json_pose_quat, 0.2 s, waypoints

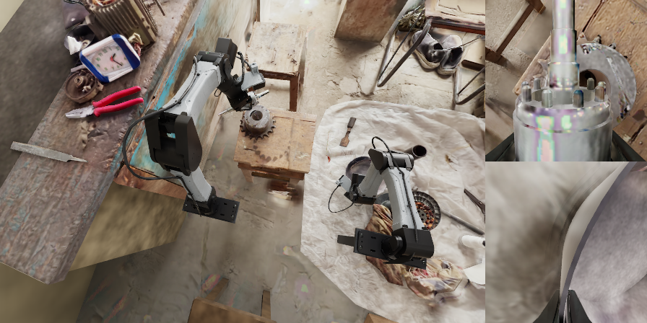R 271 -336 -384, 35 -28 -89, 77 -45 44, 6. L 385 245 148, 20 -32 -93, -81 -58 2, 54. Camera -24 87 797, 27 17 -95, 22 -97 -11
{"right": {"position": [0.271, -0.336, -0.384], "rotation": [0.213, 0.847, 0.479, 0.086], "gripper": 0.006}, "left": {"position": [0.385, 0.245, 0.148], "rotation": [0.096, 0.874, -0.448, 0.164], "gripper": 0.054}}

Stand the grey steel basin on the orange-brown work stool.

{"right": {"position": [0.297, -0.334, -0.366], "rotation": [0.230, 0.847, 0.465, 0.115], "gripper": 0.000}, "left": {"position": [0.384, 0.245, 0.147], "rotation": [0.093, 0.875, -0.447, 0.160], "gripper": 0.013}}
